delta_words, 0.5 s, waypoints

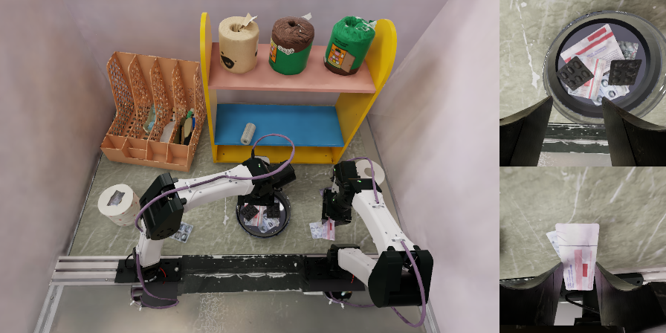R 313 877 326, 0 99 15, 99 3 -16, 39. L 50 835 375, -4 92 39, 100 4 0, 62. Camera 944, 4 85 52, 100 -4 0

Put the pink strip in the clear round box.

R left 86 up 33 away 14 cw 16 tipright 2 close 11 L left 213 up 68 near 3 tipnear 7 cw 7 tipright 1 close 1
